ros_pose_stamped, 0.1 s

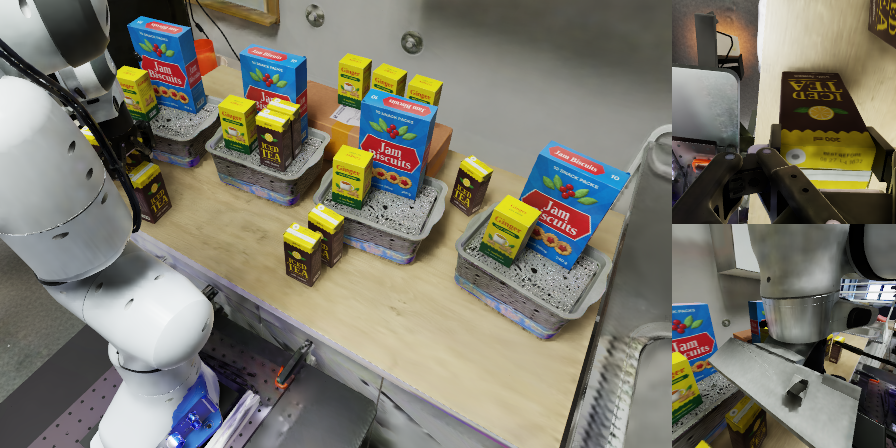R 279 337 110, 1 -18 -98, 100 10 -1, 62. Camera -161 -398 790, 59 34 -73, 52 -85 2
pose: {position: {x: 0.2789, y: 0.3373, z: 0.1097}, orientation: {x: 0.669, y: 0.738, z: -0.064, w: 0.067}}
gripper: {position: 0.0616}

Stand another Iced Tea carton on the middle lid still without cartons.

pose: {position: {x: 0.2828, y: 0.3211, z: 0.1406}, orientation: {x: 0.655, y: 0.749, z: -0.063, w: 0.072}}
gripper: {position: 0.0220}
